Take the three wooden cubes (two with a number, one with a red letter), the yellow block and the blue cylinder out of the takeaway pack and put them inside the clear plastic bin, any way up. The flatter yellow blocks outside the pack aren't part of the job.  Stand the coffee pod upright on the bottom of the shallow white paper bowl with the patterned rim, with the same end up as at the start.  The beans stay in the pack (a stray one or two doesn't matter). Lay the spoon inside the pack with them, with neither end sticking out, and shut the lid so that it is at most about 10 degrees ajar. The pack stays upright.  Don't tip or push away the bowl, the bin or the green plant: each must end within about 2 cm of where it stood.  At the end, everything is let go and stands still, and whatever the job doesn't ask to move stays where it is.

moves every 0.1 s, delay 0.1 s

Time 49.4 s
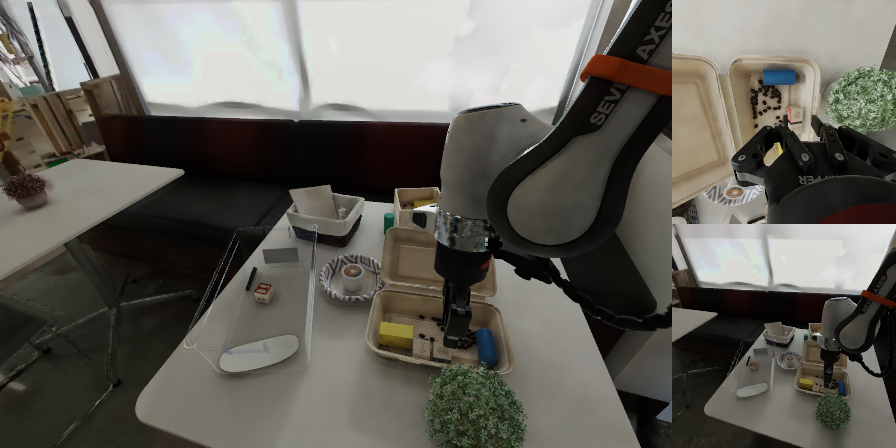C534 R544615326496598483474482405045e607458309

R500498502
R500498502
R500498502
R500498502
R500498502
R500498502
R500498502
R500498501
R500498501
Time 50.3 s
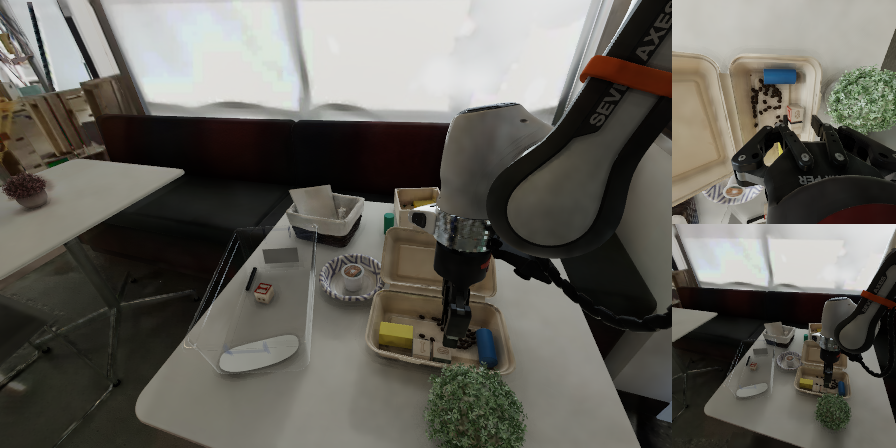C534 R544615326495599483475483405045e607458309

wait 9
R502500499
R502500499
R500509500
R498518501499502500500
R497523500
R495527499
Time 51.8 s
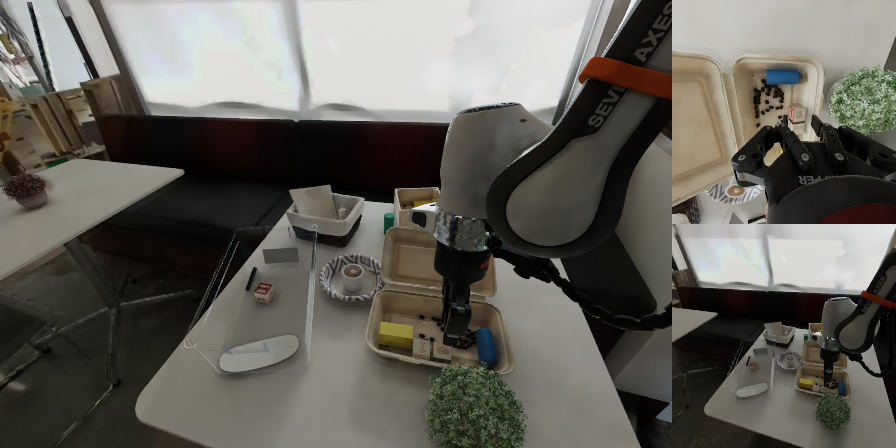C534 R544615327496599484475484405045e607458308

R493526496
R492523494
R491519493
R491517493
R492514495
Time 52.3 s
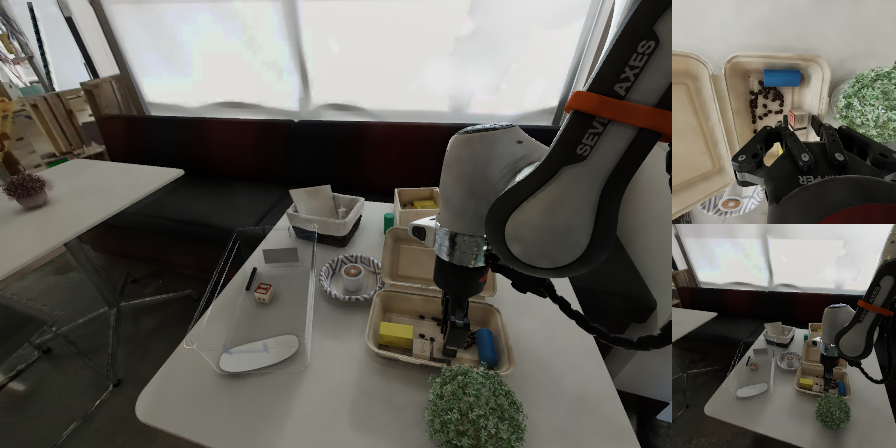C534 R544621326496599484475483405045e603461312

R494513499
R495514502
R496515504
R496516505
R495514503
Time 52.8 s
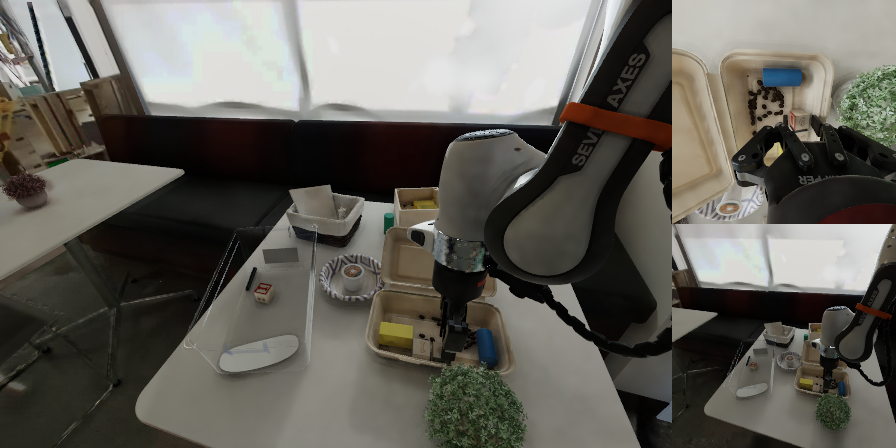C534 R544623326496599484475483405045e602462313

R495512501
R494511500
R494509499
R495509499
R495509499
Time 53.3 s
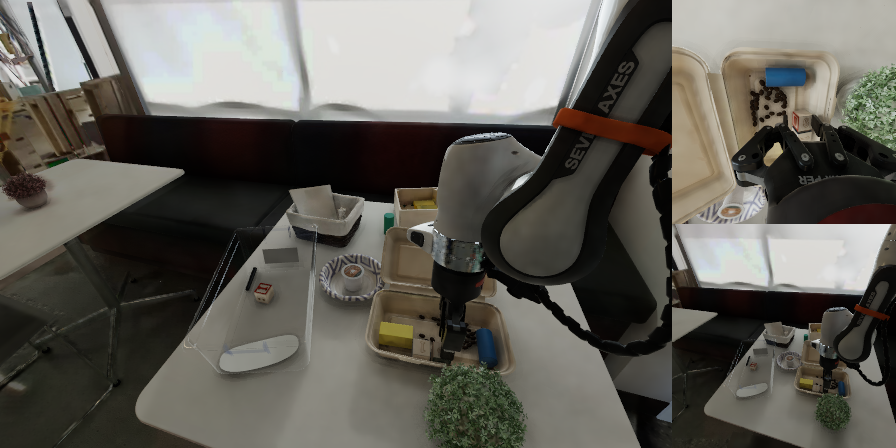C534 R544624327496599484475483405045e602464314

R495509498
R495509498
R495509498
R495509499
R495509499
R496508499
R496507499
R496507499
R496507499500501500460
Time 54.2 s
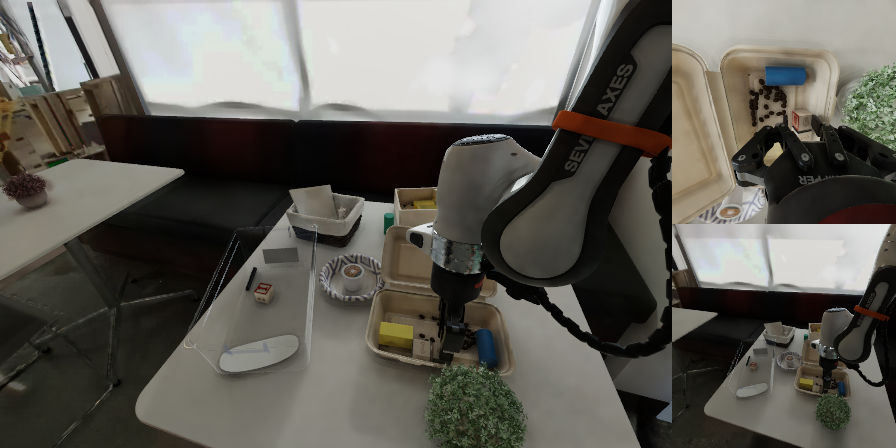C534 R544625327496599484475483405045e601464314

R496507499500501500460
R497507500499501500460
R500506501499502500467e499505507
R502508501499503500475
R503510499498502500482
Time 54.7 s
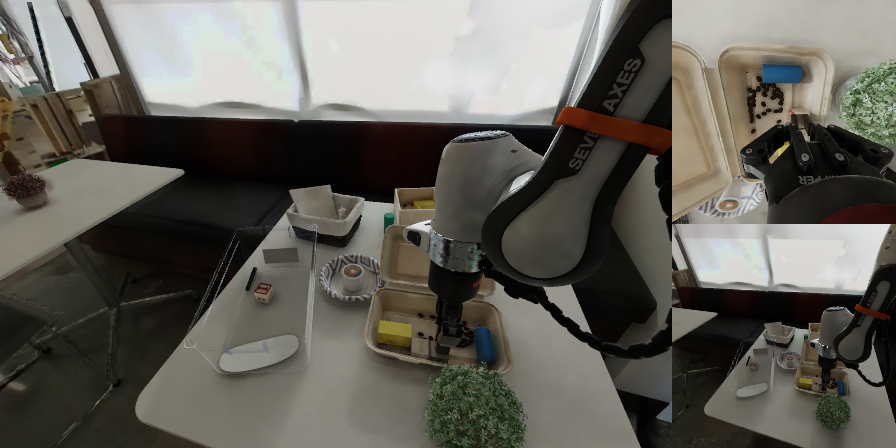C534 R542623327495599485476485404012e601463313

R502512494497501499493
R503512491497501499500e498508510
R503512491497501499500
R503512491497501499500
R503512491497501499500
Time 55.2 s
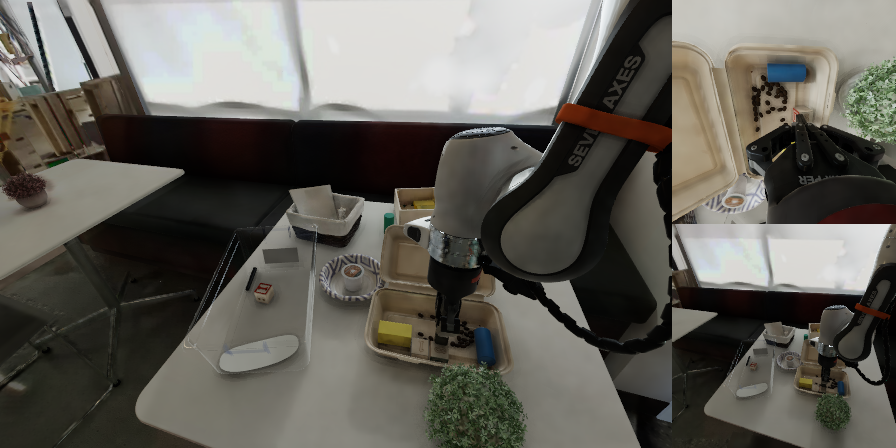C534 R542623329495599486475485404000e602463313

R503512491497501499500
R503512491497501499500
R503512491497501500500
R503512491497501500500
R503512491497501500500
R503512491497501500500
R503512491497501500500
R503512491497501500500
R503512491497501500500
R503512491497501500500
R503512491497501500500
R503511491497501500540
R503511491497501500540
R503512491496501499540
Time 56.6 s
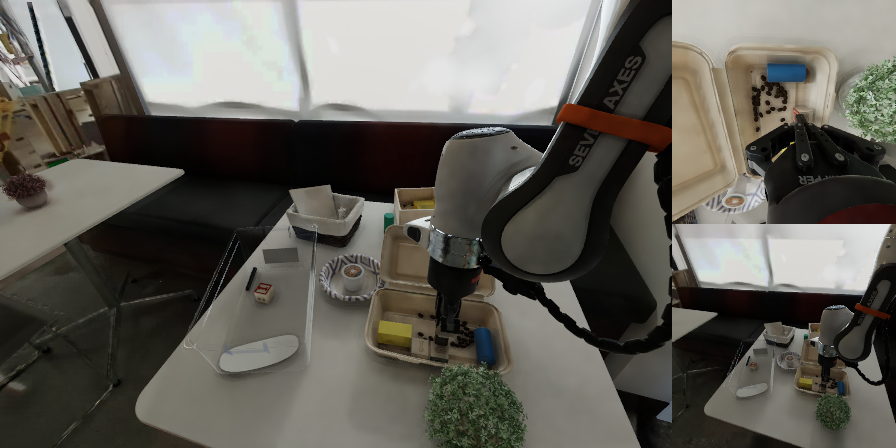C534 R542623329495599486475485404007e602463313

R503511492497501500534
R502509493497501500525
R501508494498501500517
R501506496498501500508
R500504498
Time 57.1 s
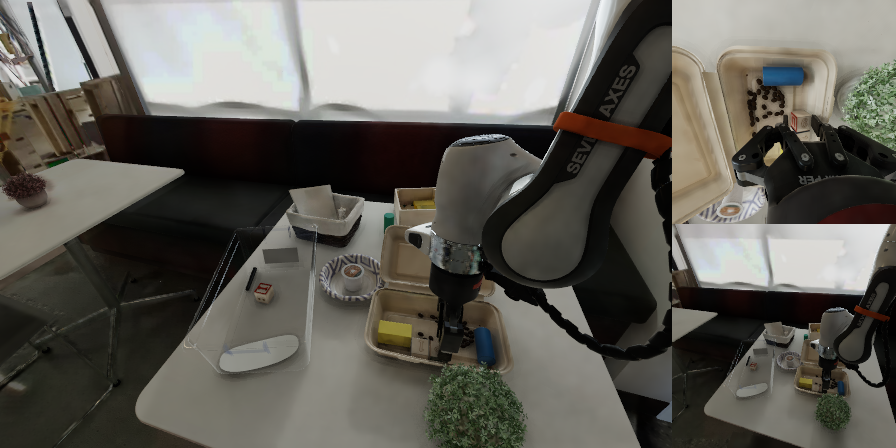C534 R543625327496599485475484405045e601464314

R500503499
R500503499
R500503498
R500503499
R500503498
R500503498
R500503499
R500503498
R500503499
R500503499
R500503499
R500503498
R500503498
R500503499
R500503499
R500503499
R500503498
R500503498
R500503499
R500503499
R500503499
R500503499
R500503499
R500495499
R500487500
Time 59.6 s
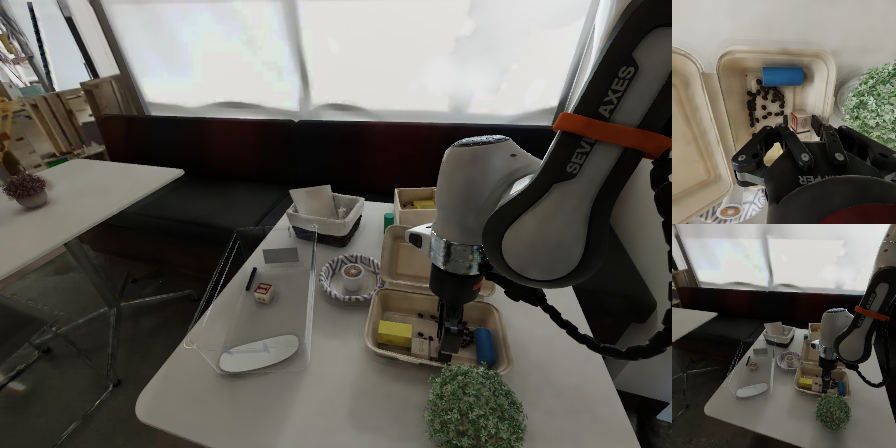C534 R543625327495599484474483405045e602464315

R500475500
R501464500
R504452500
R506444500
R509459499501498498500
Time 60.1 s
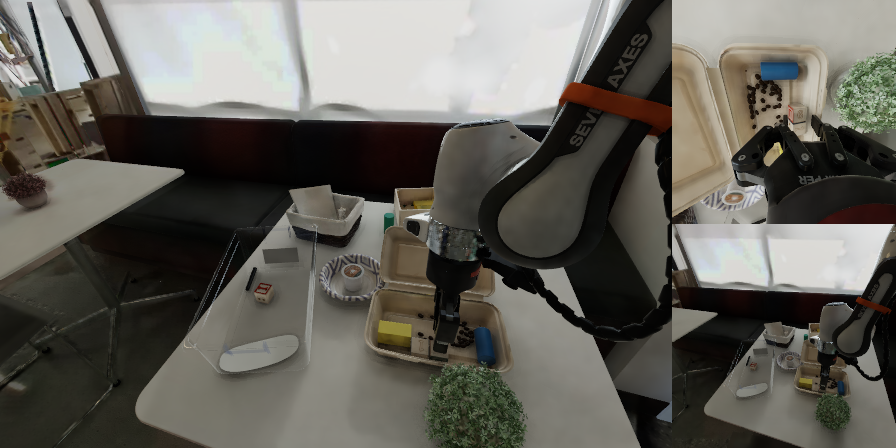C534 R540618327493598482473481406045e606461313

R512476497502497498500
R514493494501498498500
R513502492
R511505494
R508506496
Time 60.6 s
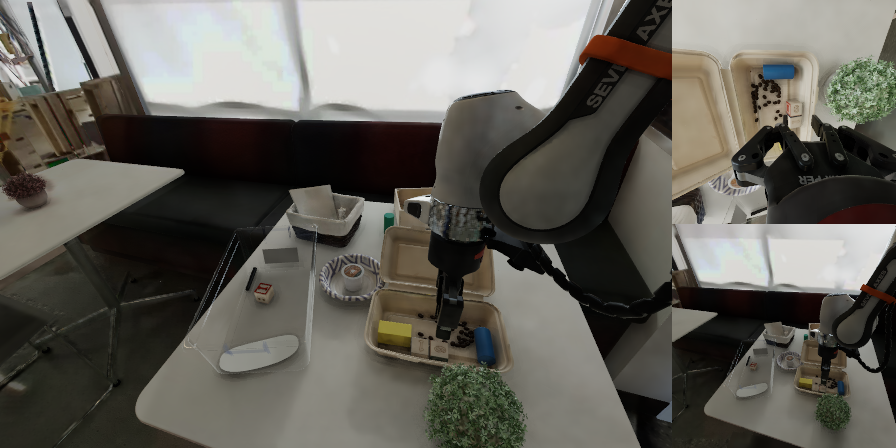C534 R541612328494598483473482405045e609457308

R506506497
R504504497
R502502498
R502500498
R502499499
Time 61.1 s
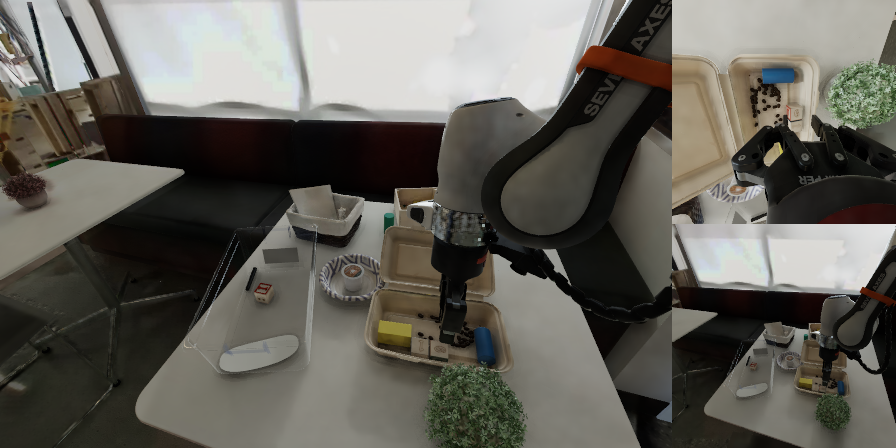C534 R543614327495598482472481406045e608458309

R502499499
R502499499
R502499499
R502499499
R503499499
R503498500
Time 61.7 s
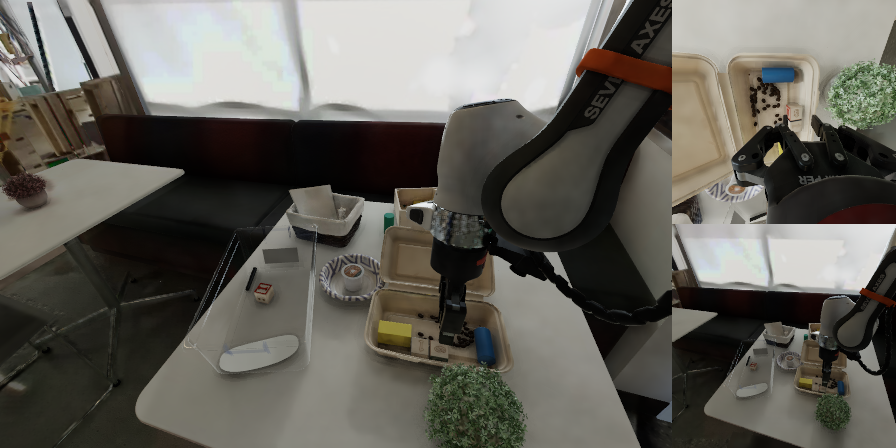C534 R542614327495598483473482405045e608458309

R503498500
R503497501
R502497501
R502497501
R502497501
R502497501
R502497501
R502497501
R502497501
R502497500
R502498500
hold
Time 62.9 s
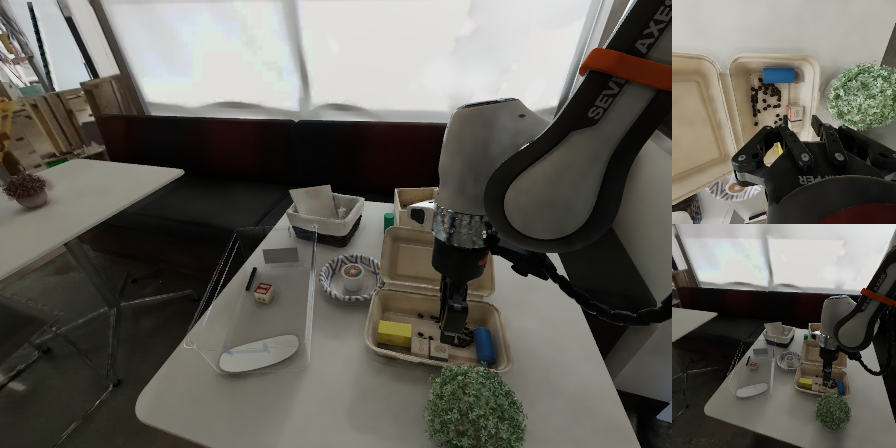C534 R543614327495598483474483405045e608457308

hold
hold
hold
R498509501
R497517502500499499500
R496523502
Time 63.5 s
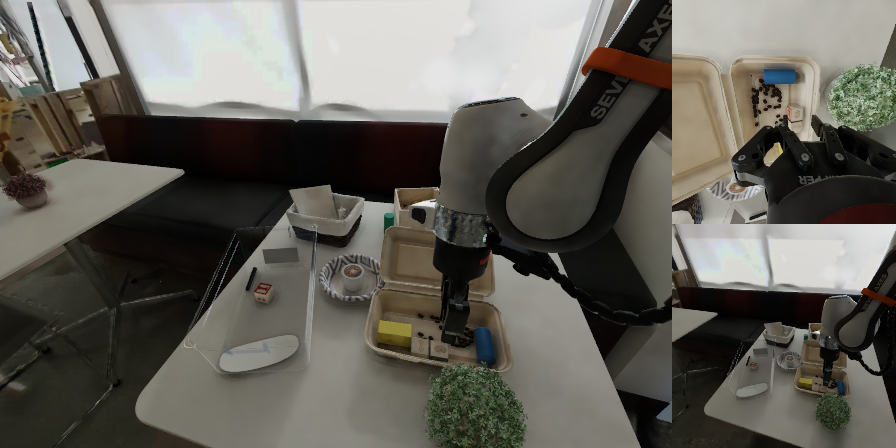C534 R544614327495599484474483405045e608457308

R494527500
R491525497
R490522496
R489519495
R489517495
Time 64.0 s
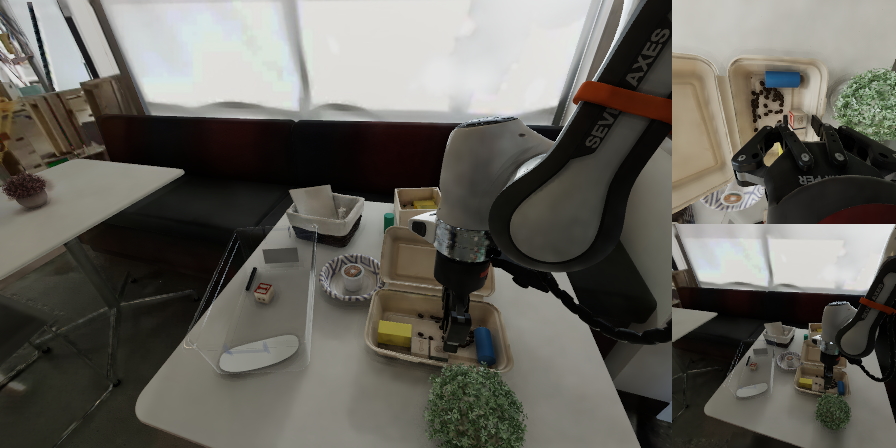C534 R544619327496599485476484404045e605460311

R489514497
R491514500
R492514503
R493515505
R493516506
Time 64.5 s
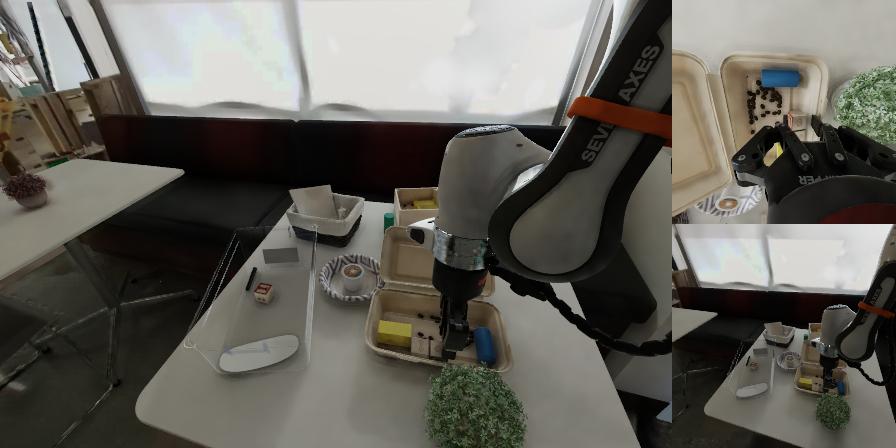C534 R544622326496599485476484404045e603461312

R493515505
R492513503
R492511501
R492510500
R492509500
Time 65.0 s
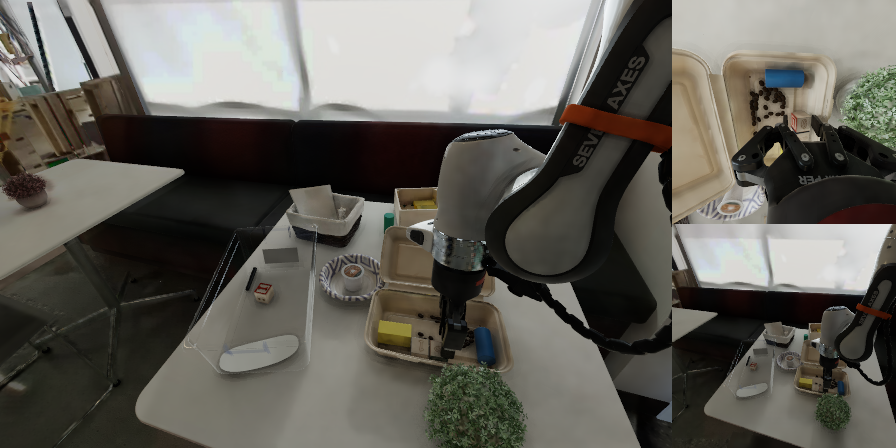C534 R544623327496599485476484404045e602463313

R493509501
R493509501
R493509501
R493509501
R493509501
R493508500
R495507500
R497504500
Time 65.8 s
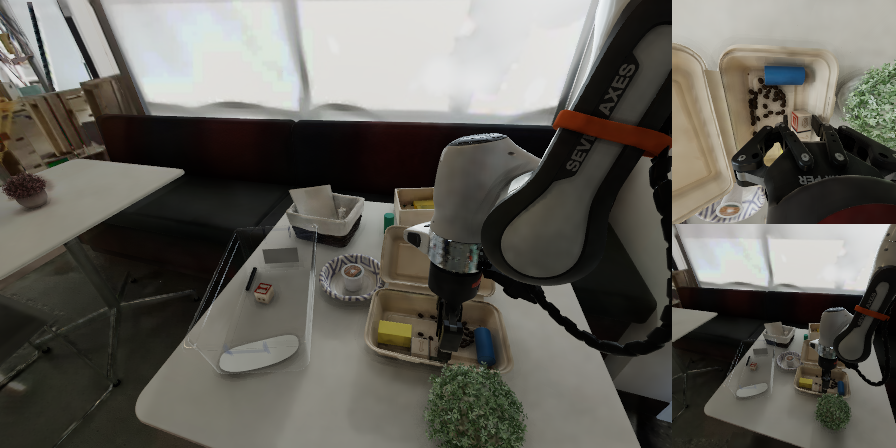C534 R543625327496599484475484404045e602464315

R498503500
R498503500
R498503500499501501460
R498503500499501501460
R498503500499501500460
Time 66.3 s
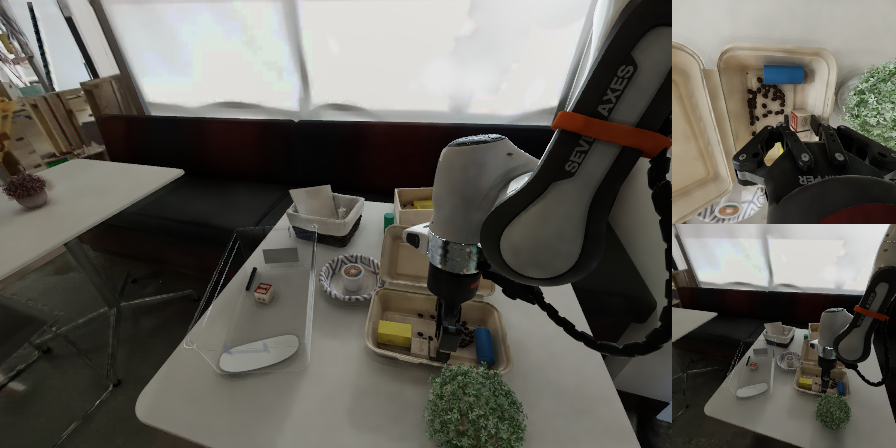C534 R542624327496599484476484404037e601464315

R502502502499501500467e502502503
R504504503499502500474
R505506499498501500483
R504508494497500499493
R504509490497500499500
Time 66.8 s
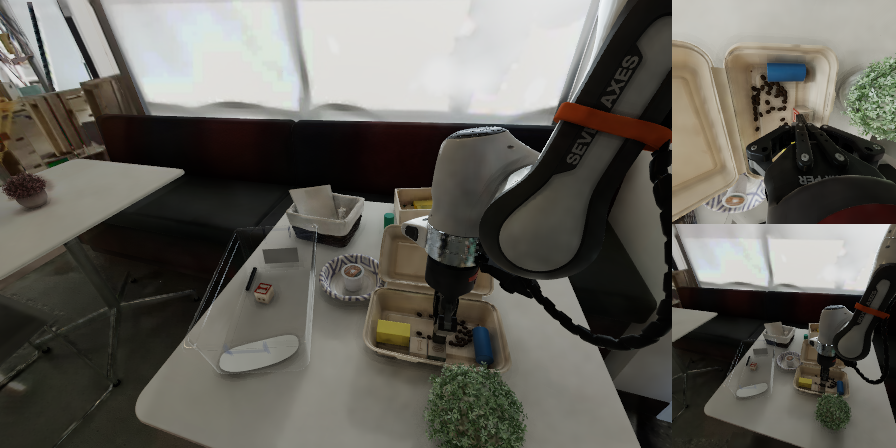C534 R541623329495599486475485404000e602463314

R504508490497500499500
R504508490497500499500
R504508490497500499500
R504508490497500499500
R504508490497500499500
R504508490497500499500
R504508490497500499500
R504508490497500499500
R504508490497500499500
R504508490497500499500
R504508490497500499500
R504508490497500499500
R504508490497500499500
R504508490497500499500
R504508490497500499540
R504508490497500499540
R504508490497500499540
R504507491497500499534
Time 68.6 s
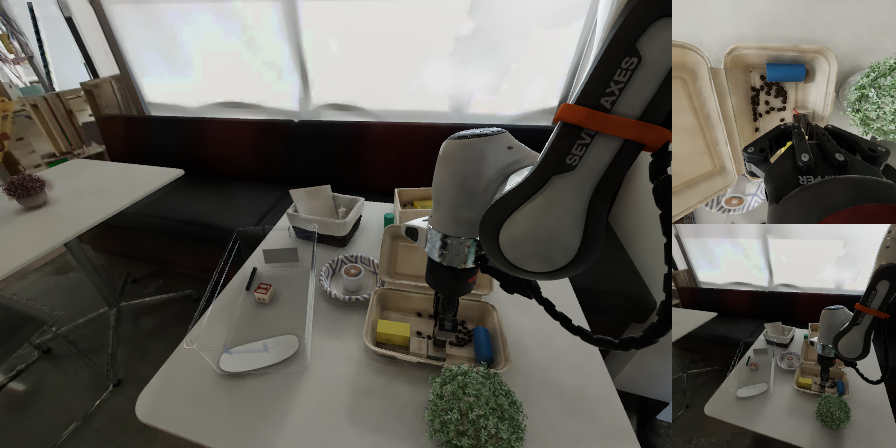C534 R542623329495599486475485404015e602463314

R503506493498500500525
R502504494498500500517
R502502496499500500508
R501500498
hold
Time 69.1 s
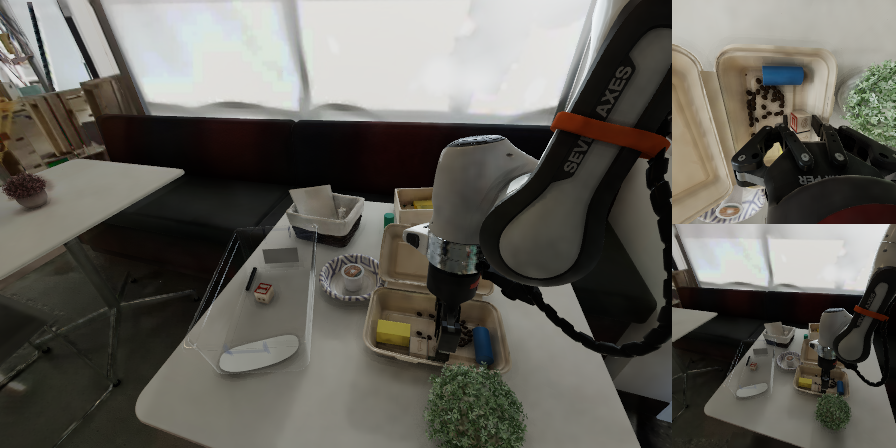C534 R542625327496599484475483405045e601465315

hold
hold
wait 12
R501492500
R501484501
R502472502
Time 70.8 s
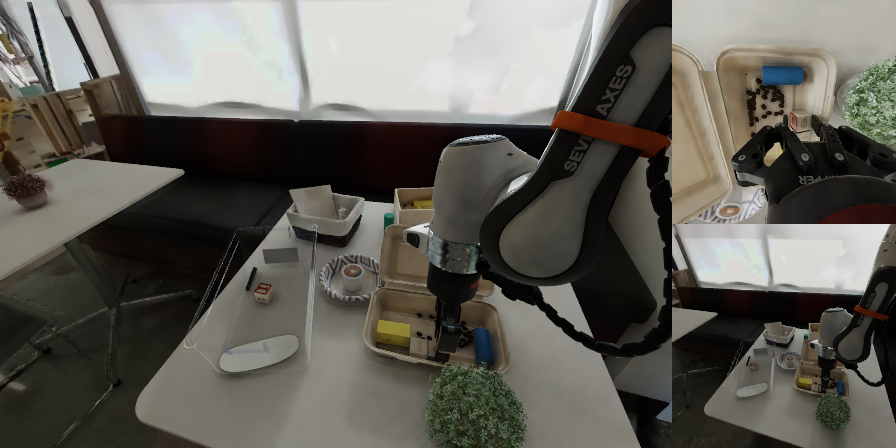C534 R542625327495598483474482405045e602464315

R504461504
R506451506
R508444506502499498500
R509460506502499497500
R510477505503498497500
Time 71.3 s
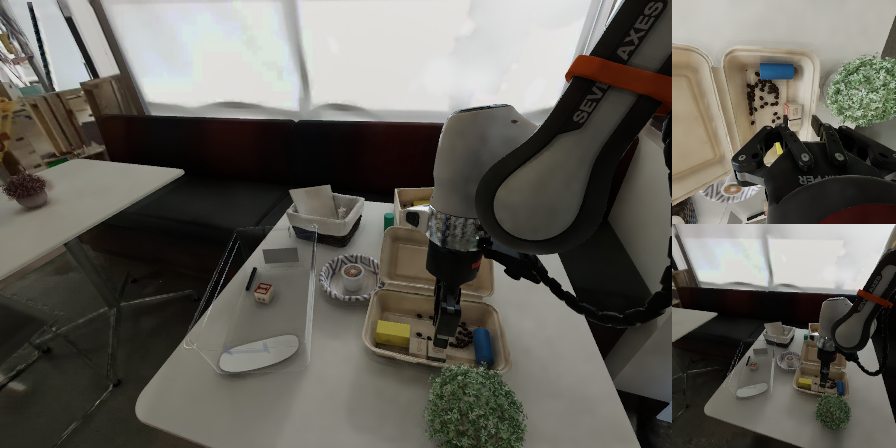C534 R540613326493598481474480406045e608459311

R510493503502499497500
R508502502
R505505503
R503506505
R501506506
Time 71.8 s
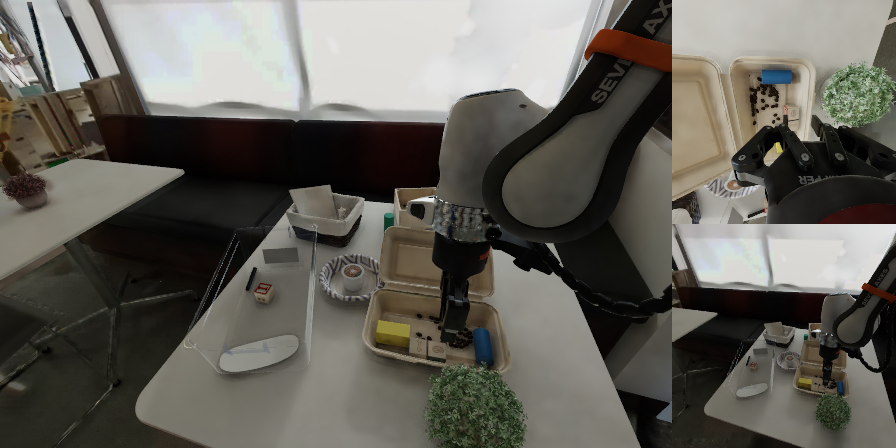C534 R543611326495598482474481405045e609456307

R499505507
R498503507
R497501508503499500500
R496500508503499500500
R496499508503499500500
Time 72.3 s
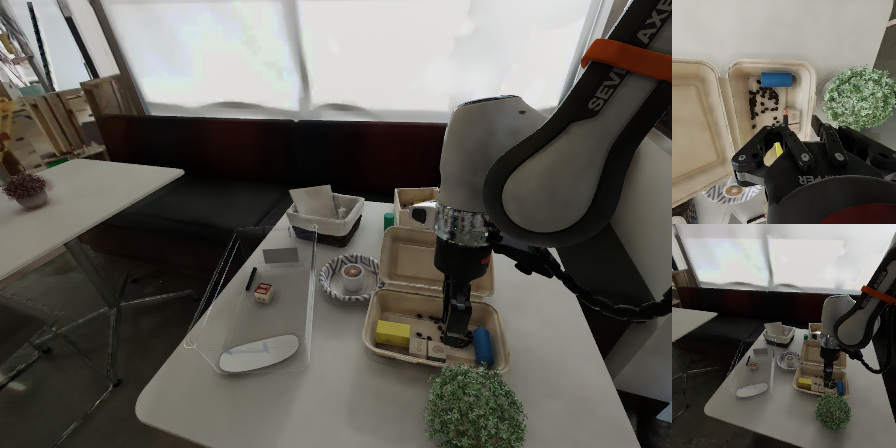C534 R543613325495598481474480405045e609457308

R497499508
R497499508
R497500509
R497500509
R497500508
R497499508
R497499508
R497499508
R497499508
R497499508
R497499507
R497499506
R497499504
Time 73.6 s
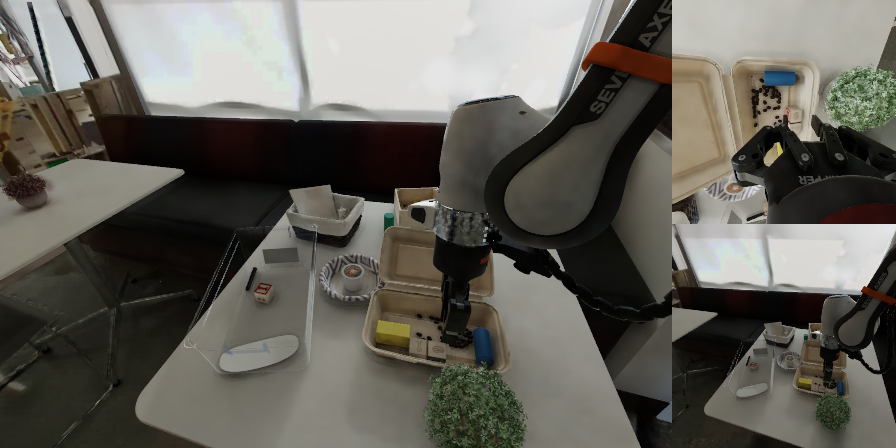C534 R543613327495598483476482405045e609457308

R498499502
hold
hold
hold
hold
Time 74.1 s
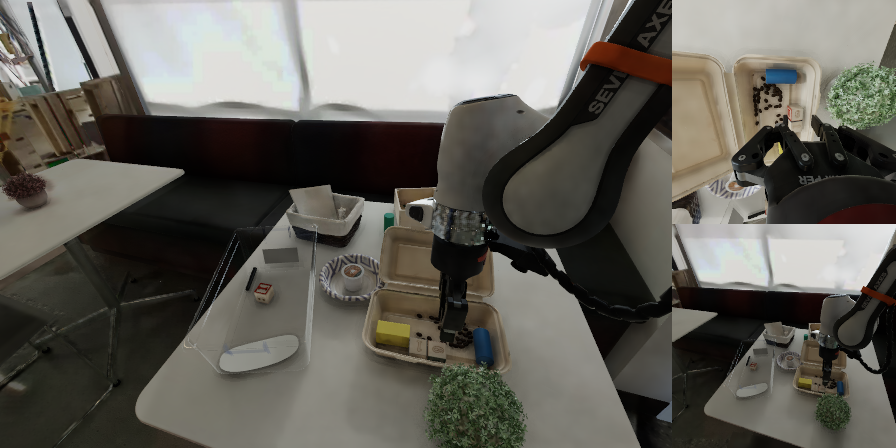C534 R543613327495599483475483405045e608457308

hold
hold
R491499504502498499500
R482499508505497499500
R474498510506495498500
R469499510507495498500
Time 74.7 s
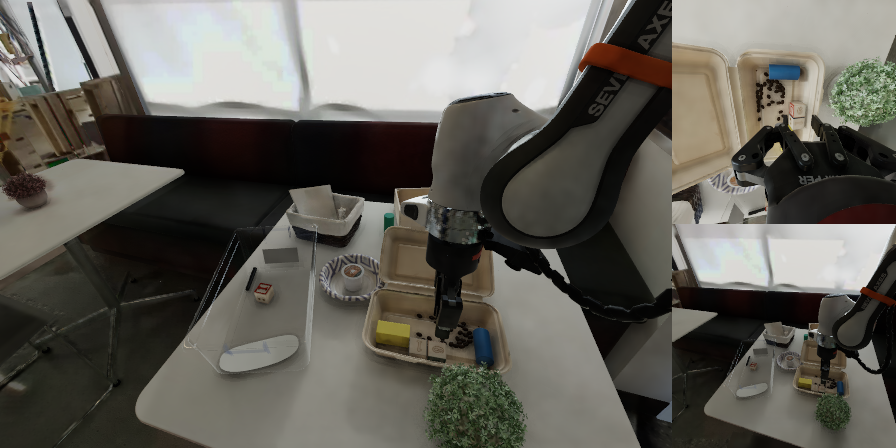C534 R540612329496599487477486404045e607457307

R478501507504496498500
R481502507503496498500
R484503508503496498500
R485503509503497497500
R489503505502498497500
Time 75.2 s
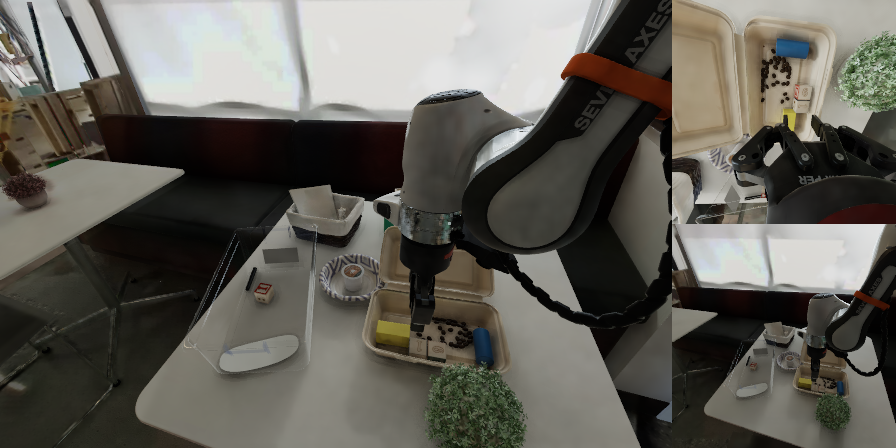C534 R531611333497600495482494402045e602459306

R490503504501498498500
R492503503501498498500
R493502504501498498500
R493502504501498497500
R492502503501498497500
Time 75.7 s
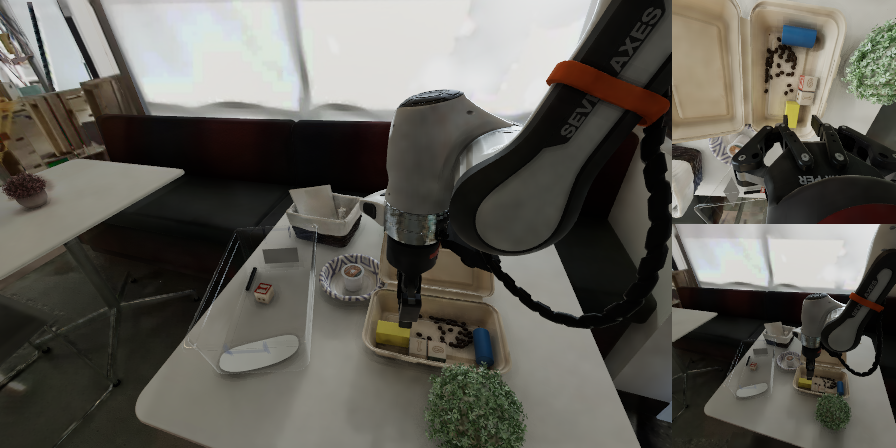C534 R527611335498600498485498401045e599460306

R492503503502498497500
R494503502
R497504501
R500504500
R502504500
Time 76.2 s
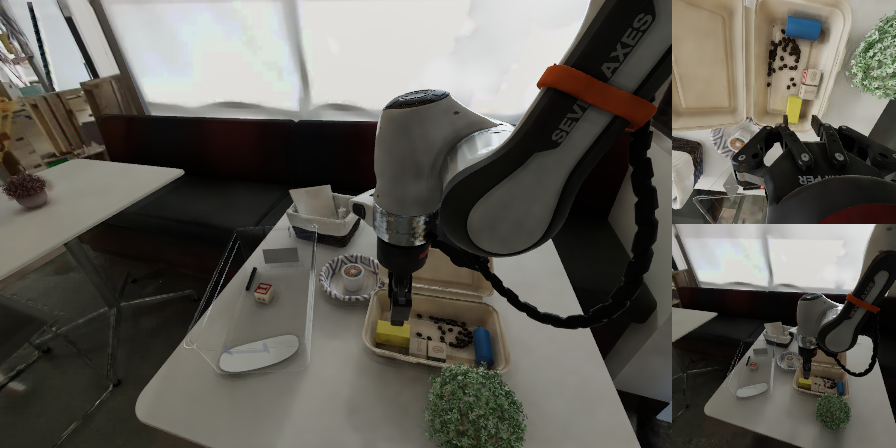C534 R524611336498600501487501401045e597461306

R502503500
R502503499
R502503499
R502503499
R502503499
R502503499
R501503499
R500502499
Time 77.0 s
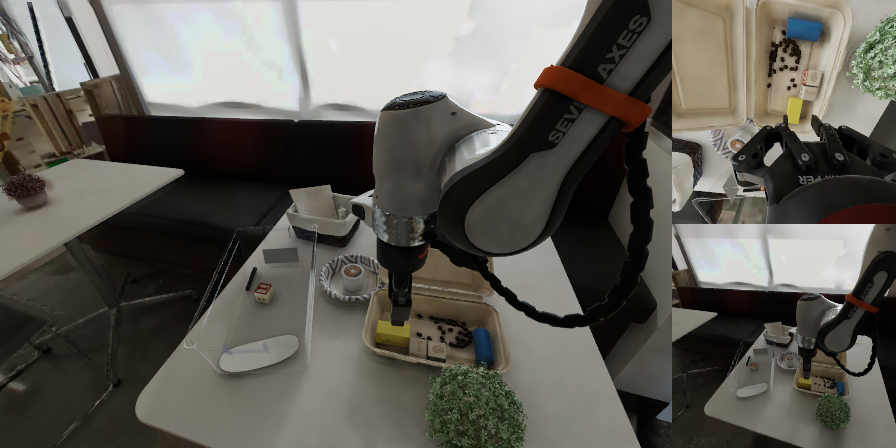C534 R524611336500600501487501401045e597461306

hold
hold
hold
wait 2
R501507500500507501500
R501514501500514501500
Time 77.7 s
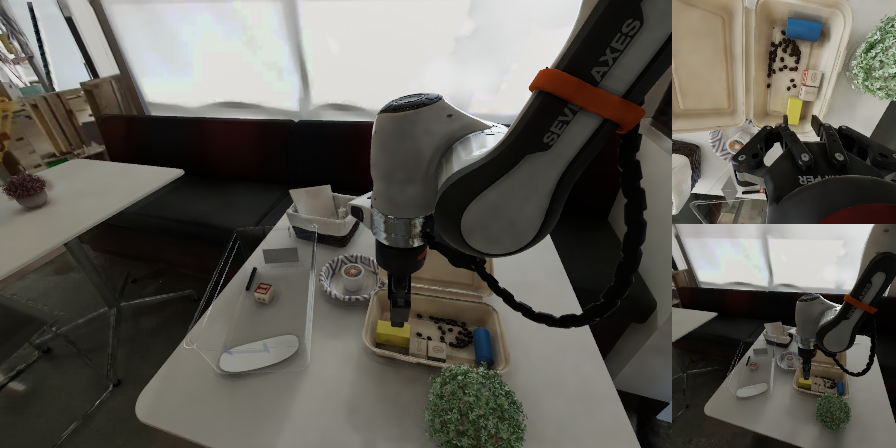C534 R524612336500600500486500401045e596462307

R500521501500513501500
R498524501500508501500
R496520502500504502500
R495518502500502502500
R495516503
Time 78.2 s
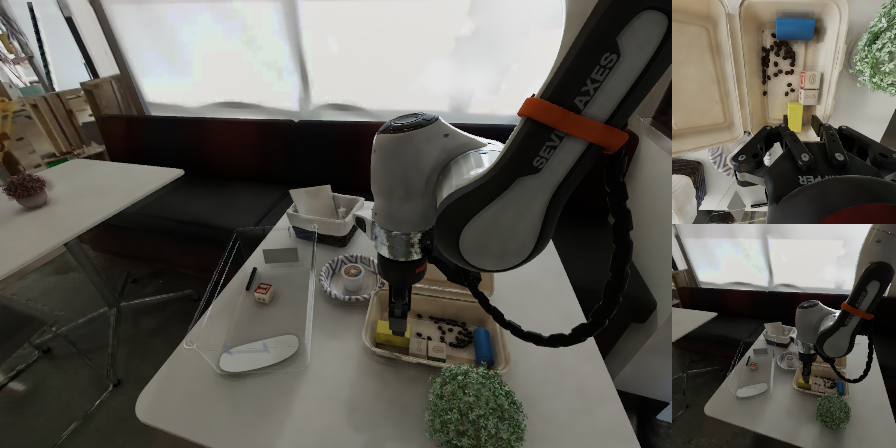C534 R525618335502600500475500403045e594464308

R495514503501501503500
R496510502501501503500
R496510502
R496509502
R496510502
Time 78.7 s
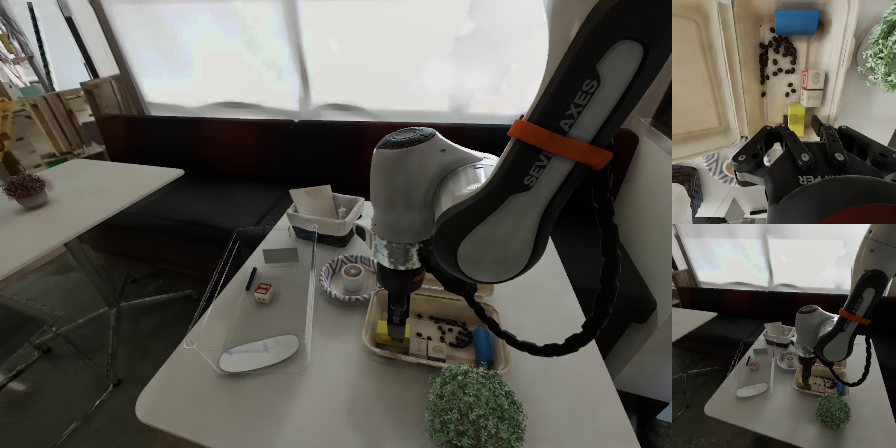C534 R525622336502600499475500403045e591467310

R496511502
R496509502
R496506502
R496503502
R497502502
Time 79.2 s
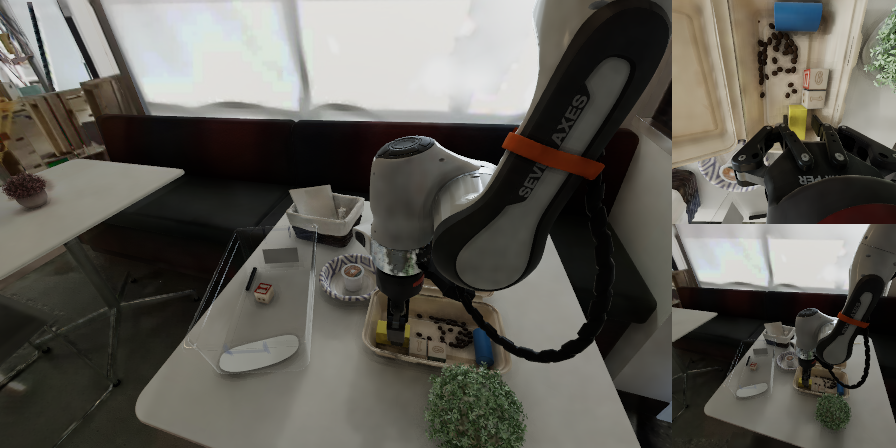C534 R525624336502600500475500403045e590469311

R498501501
hold
hold
hold
R499503500
R499506501
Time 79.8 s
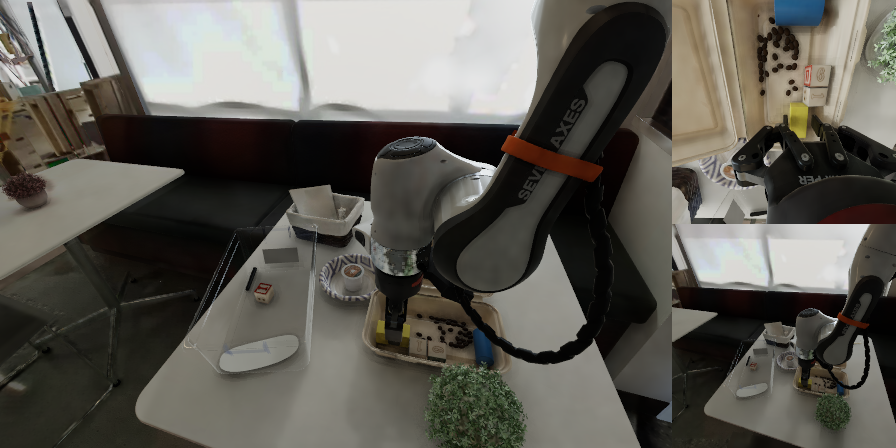C534 R524625336500600500474500403045e589469311

R499508502
R499507502
R498505502
R498503501
R498501501
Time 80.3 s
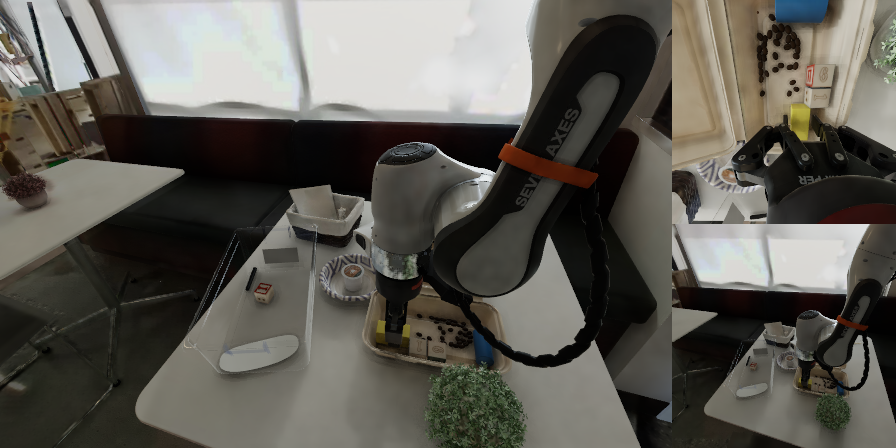C534 R524627336500600500474500403045e588470312

hold
R499500501500500500460
R499500501500500500460
R499500501500500500460
R500500500500500500467
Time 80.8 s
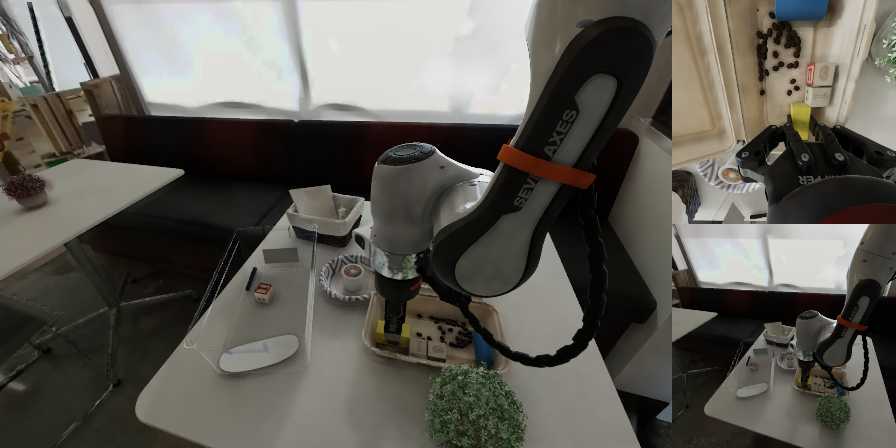C534 R524627337500600500474500403031e588471312

R500500500500500500471
R500500500500500500471
R500500500500500500471
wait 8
R500488500
R500476500
R499463500
R499452499
